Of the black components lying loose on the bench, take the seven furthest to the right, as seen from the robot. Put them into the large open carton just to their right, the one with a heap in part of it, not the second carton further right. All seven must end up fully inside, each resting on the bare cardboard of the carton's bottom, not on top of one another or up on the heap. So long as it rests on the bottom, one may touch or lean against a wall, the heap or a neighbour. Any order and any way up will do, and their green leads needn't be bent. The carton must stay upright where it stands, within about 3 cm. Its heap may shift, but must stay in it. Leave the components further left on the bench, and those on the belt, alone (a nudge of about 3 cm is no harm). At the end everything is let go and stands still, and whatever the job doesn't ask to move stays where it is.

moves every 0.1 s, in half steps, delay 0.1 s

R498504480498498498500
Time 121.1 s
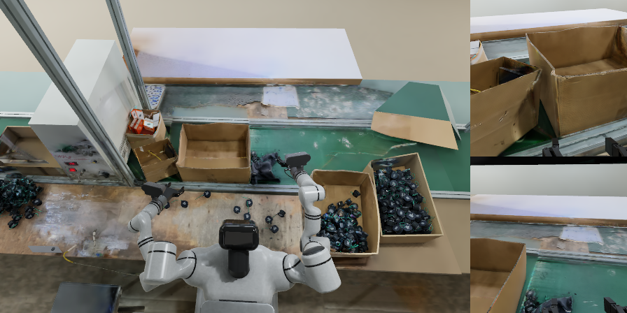C557 R562768422489556582599500514066e574757315 L426802401524560576595502468066e430762291

R499508462494496497500
R495514444488492497500e545496480
R497516434486488495500e556492479
R506516431485486489500
R502518432483486489500
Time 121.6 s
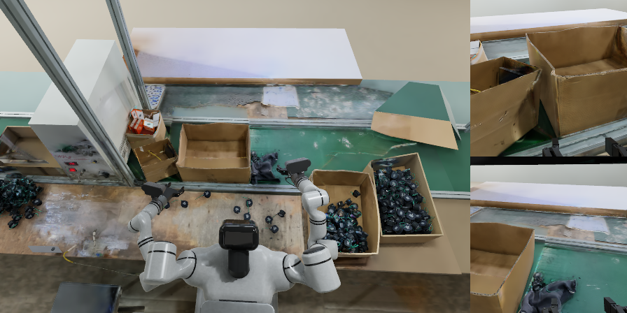C557 R561770410485563576598498521066e580756312 L426802401524560576595502468066e430762291

R498516432481486490500
R500516430481484490500e542480501
R500514432481484490500e541478505
R502518432479482488500
R498516432477482488495
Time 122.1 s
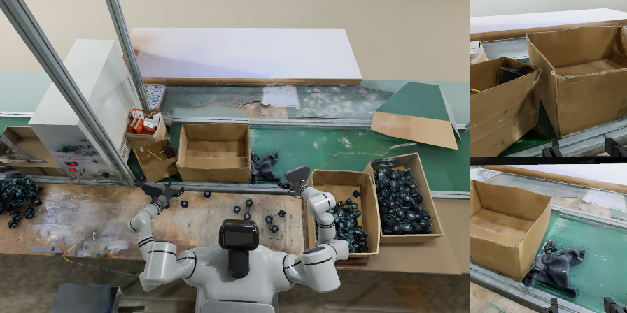C557 R560775392481576562594495535066e588753312 L426802401524560576595502468066e430762291

R498516432477482490495
R499516434479482490492
R499518434479482488494e541468507
R497518434479482490492e545464504
R503520436481480488494
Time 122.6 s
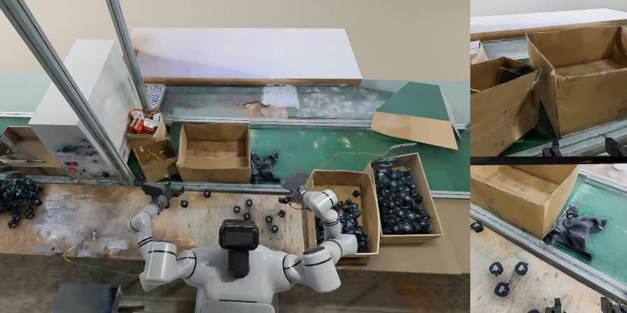C557 R558780374480589542586495550057e595747315 L426802401524560576595502468066e430762291

R501524436481482490492
R495526434481484490495
R493530436481486492500e528478496
R491534439483486491500e533476489
R500538448487488491500
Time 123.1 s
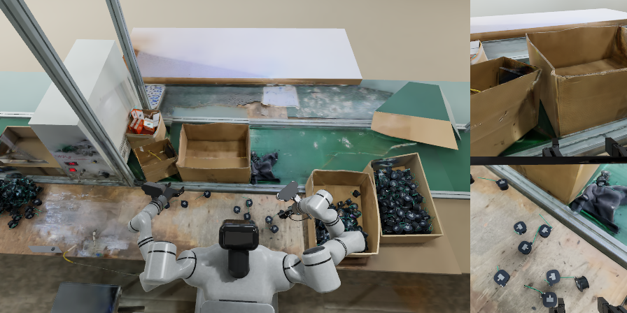C557 R557787358483596523578498563049e599743315 L426802401524560576595502468066e430762291

R494538456490490495500
R494528470494494499500e517490489
R493526483e523484486
R499526490
R499526492
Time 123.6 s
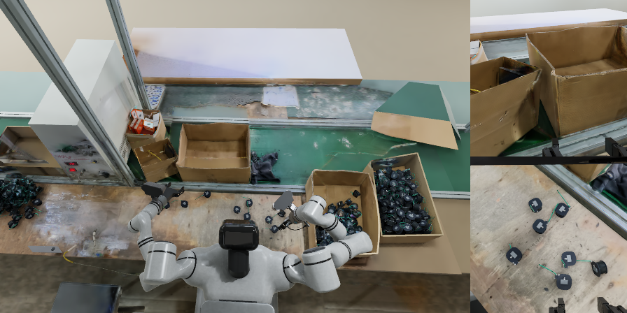C557 R556795349485598516573500568049e604741311 L426802401524560576595502468066e430762291

R496520494498500500500
R494516495e506496498
R496514496e508494497
R500514498
R500514496
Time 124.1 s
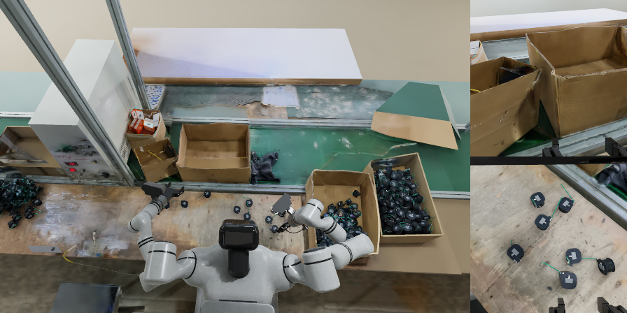C557 R555800347485598515573501568049e605742308 L426802401524560576595502468066e430762291

R498514494
R498510496
R498504500
hold
hold
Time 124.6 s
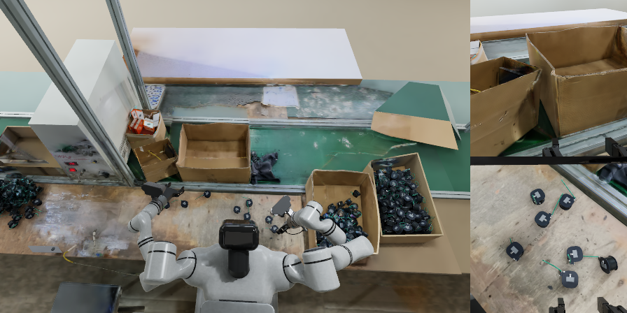C557 R554802347486598515574500568049e604743306 L426802401524560576595502468066e430762291

hold
R494514504
R493528509
R489542511
R487548513
R487552513
R487552513
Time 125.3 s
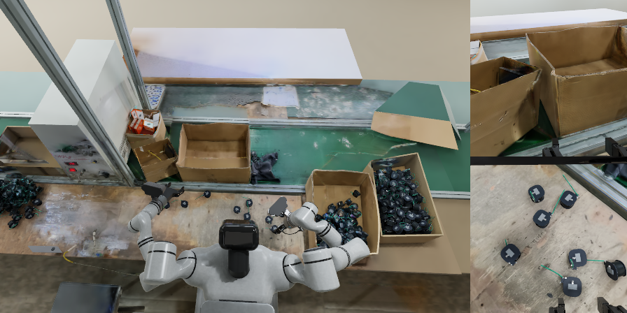C557 R552811349486598515573500568049e602746304 L426802401524560576595502468066e430762291

R489552511
R487552511
R491546509
R491542507
R494532504
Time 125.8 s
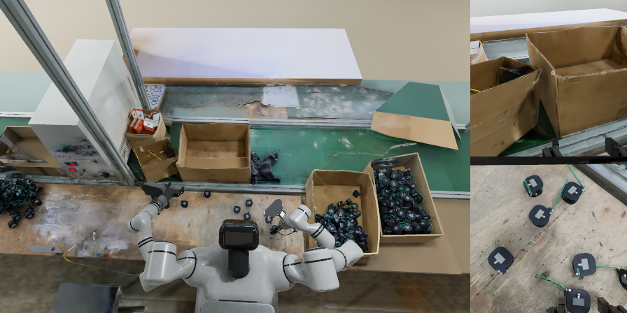C557 R550823352486598515573500568049e598750302 L426802401524560576595502468066e430762291

R494524502
R496512502500500498460
R498504500500500498460
R500500500500500500462
R502500498500500500462
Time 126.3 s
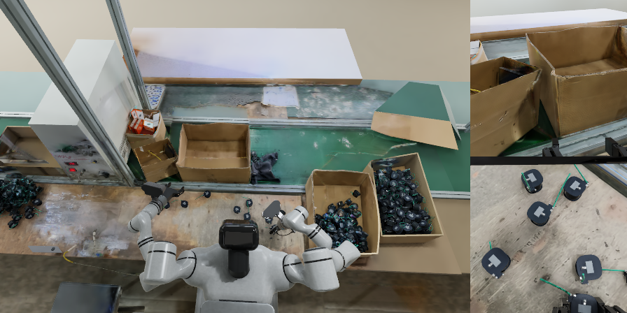C557 R549828353486598515573500568038e596751302 L426802401524560576595502468066e430762291

R500500500500500500462
R502488498
R504476496
R506464496
R510460495
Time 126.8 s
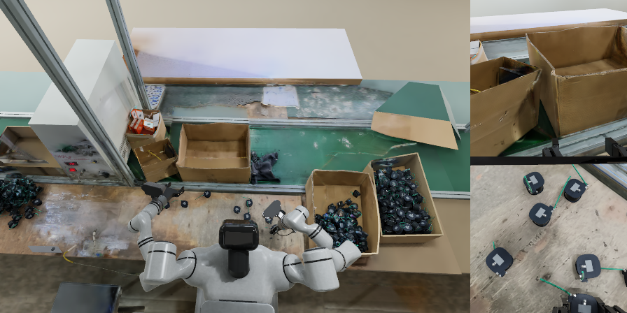C557 R549825352486598515574500568038e597751302 L426802401524560576595502468066e430762291

R506474498
R504492500
hold
hold
R506476498
R512452495
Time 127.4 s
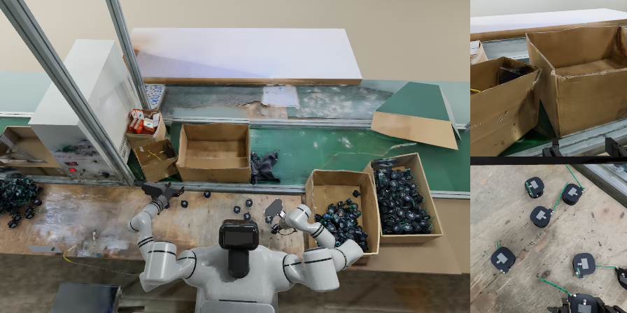C557 R550820351486598515574500568038e599749303 L426802401524560576595502468066e430762291

R526426502500504500490
R539410507500510498490
R549406514500516498490
R554410518498518498490
R562414523498524496490
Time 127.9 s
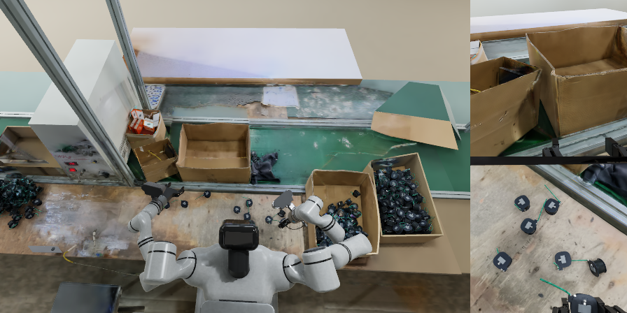C557 R558800353487598516580501560038e604741309 L426802401524560576595502468066e430762291

R564416525498526496490
R571420528496528496490e542420523
R573424530496530496490e545410514
R583428533500530496490
R587436533500530498490
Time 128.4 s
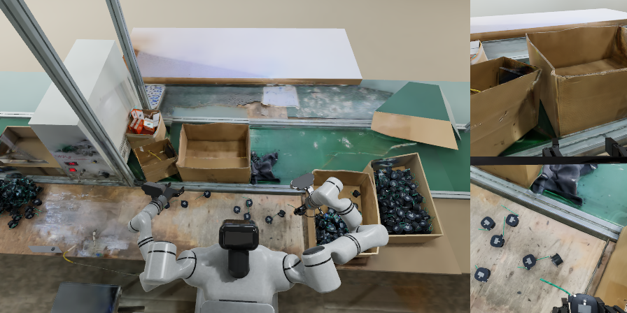C557 R573782359492599514592501540038e612726316 L426802401524560576595502468066e430762291

R580456523498526498490
R566472519498520498490e525442484
R562484517498514498490e522448480
R568488518500514498490
R566494517498514498490
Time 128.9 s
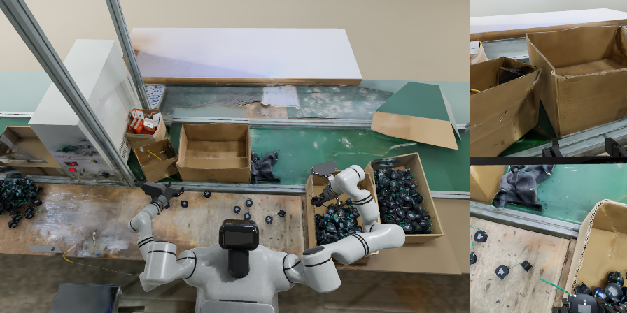C557 R593772365496599514598501521038e618713313 L426802401524560576595502468066e430762291

R559498515500512498490
R539498513500508498490
R533500507
R533500509e505484492
R533502507e507484489
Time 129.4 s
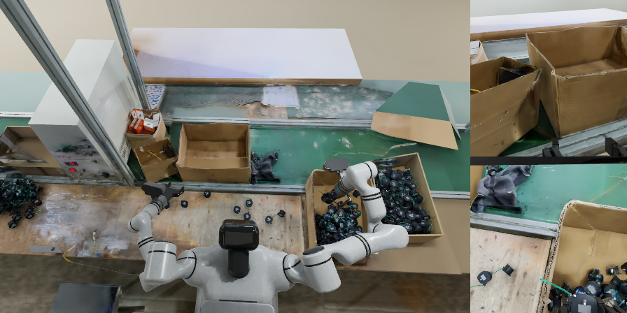C557 R604772368498599513599500514038e619710312 L426802401524560576595502468066e430762291

R525500506
R520500504
R516500505
R516500505
R516500505
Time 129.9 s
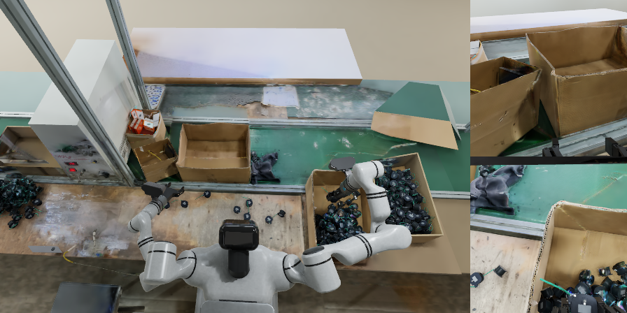C557 R609772369498599513599500514038e619708311 L426802401524560576595502468066e430762291

R516500505
R514500503
R508500503
R504500502
hold
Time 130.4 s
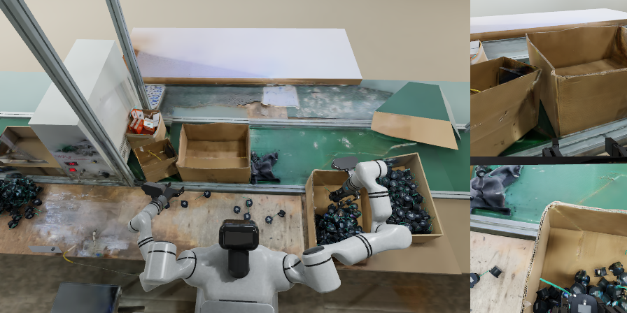C557 R612772370498599513599500514038e619708311 L426802401524560576595502468066e430762291

hold
R510518519504500500490
R517536537506498498490
R520550545506498498490
R516552547508496497490
R518554547508496495490
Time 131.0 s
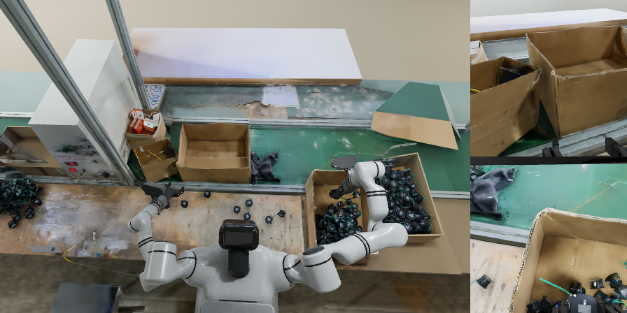C557 R616779377500598517599497515038e618711313 L426802401524560576595502468066e430762291

R516554547510496495490
R516554547510494495490
R516556545510494495490
R516556543510496495490
R514558543510496495490
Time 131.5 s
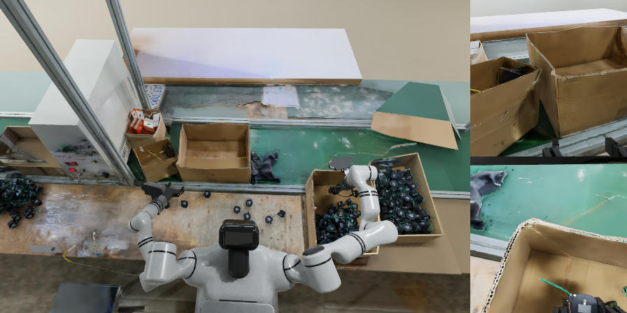C557 R621792389504597526598491519038e615718316 L426802401524560576595502468066e430762291

R511560541510496495490
R509562539510494495490
R505560532508496497490
R502552524506498498490
R500542520
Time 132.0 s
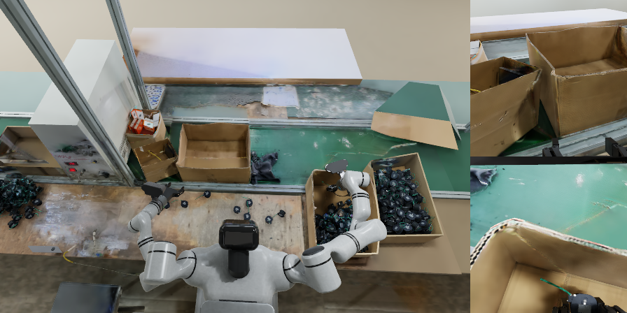C557 R625807398507594533596485522038e610726318 L426802401524560576595502468066e430762291

R499524512
R497520510
R499522510
R499522508
R497518508
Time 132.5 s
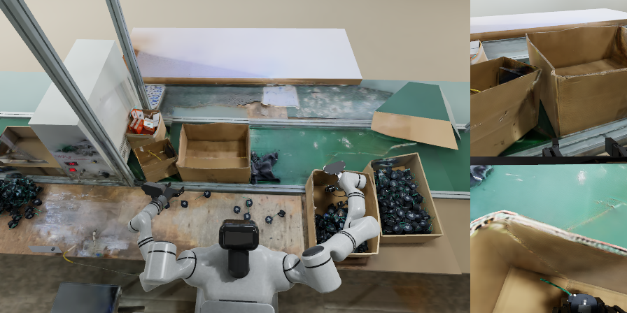C557 R626813401507594534596484522038e607728321 L426802401524560576595502468066e430762291

R497516506
R497516506
R499516506
R497514506
R494510504
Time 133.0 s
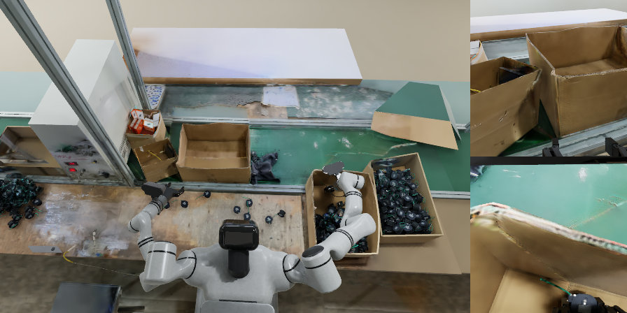C557 R626817402508594534596484522038e605729324 L426802401524560576595502468066e430762291

R494504502502498500516
R496502502502498500516
R500502498500500500514
hold
hold
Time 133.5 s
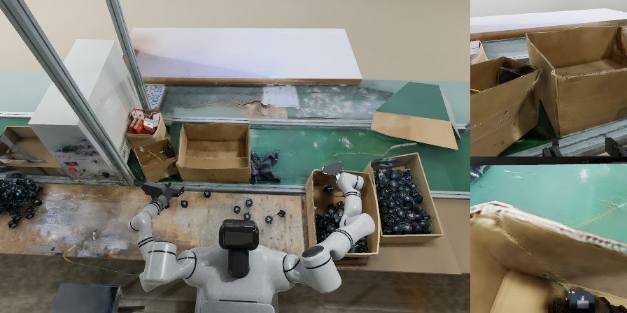C557 R626818403507593535596484523052e605729324 L426802401524560576595502468066e430762291

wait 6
R500484494
R497466486
R496438476
R493420468500498498500
R483406463498488500500
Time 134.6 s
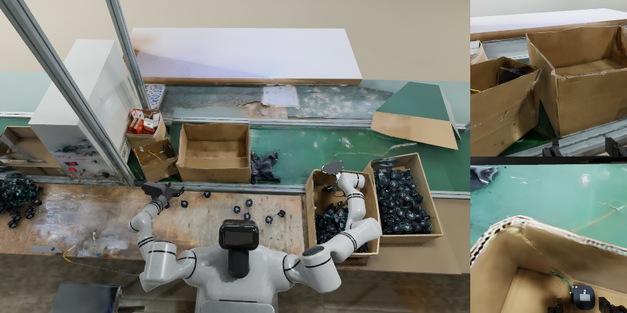C557 R622809400507594535596485523053e609727319 L426802401524560576595502468066e430762291

R471402460498484500500
R459404459496480502500
R452408458496474502500
R443414461496472502500
R432420459496470502500
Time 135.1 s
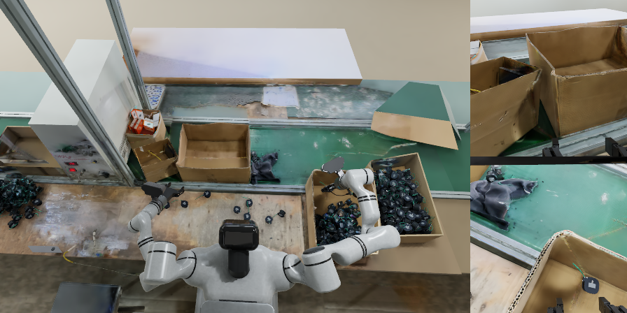C557 R611786390498595532590488541053e617718312 L426802401524560576595502468066e430762291

R437442467496474502500
R444458475496478502500e499492508
R444474477496480502495e495500510
R434482479498478504495
R432494480498480504494
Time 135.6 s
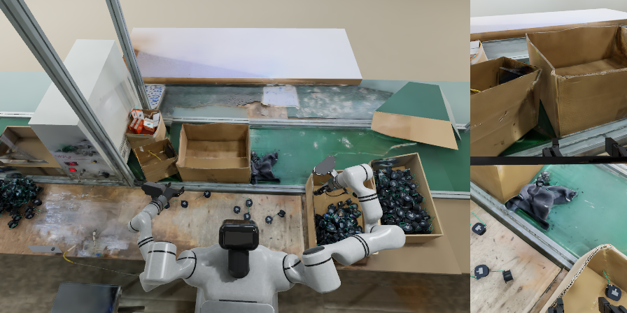C557 R595775382490596527580491560050e618714312 L426802401524560576595502468066e430762291

R434500479496480502500
R434514479496478502495
R436522481496480504500
R440534481496480504495
R445540485498480504500
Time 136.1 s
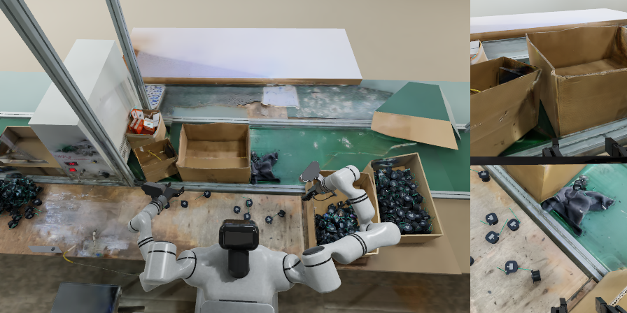C557 R581777376484596523570495572043e616716314 L426802401524560576595502468066e430762291

R455548486498482502500
R461554485498484502500
R467558487498484504500
R471560488498486504500
R475564490496488502500
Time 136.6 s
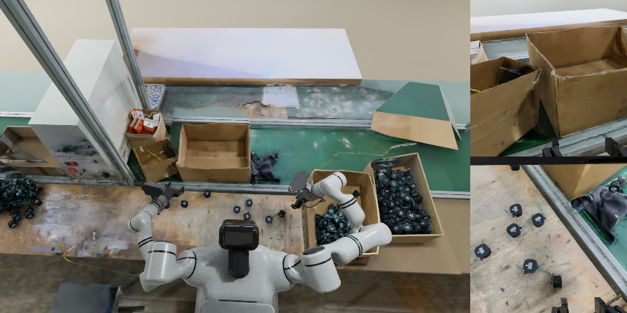C557 R570791372479596517556498583041e613725314 L426802401524560576595502468066e430762291

R477564492498488502500
R480564496498492502500
R484560497498496502500e479540492
R488538501e483530493
R488532501
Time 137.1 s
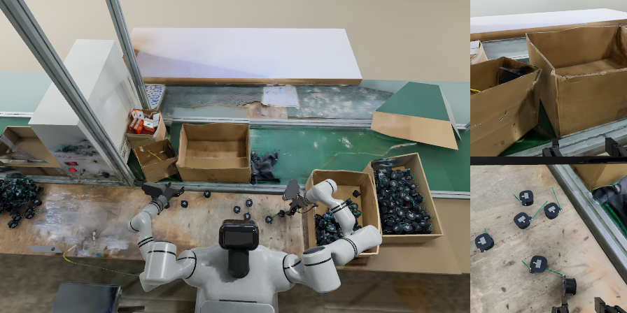C557 R565807370477596513549500587041e609733313 L426802401524560576595502468066e430762291

R490530505
R492530503
R492524505
R494518502
R496514502
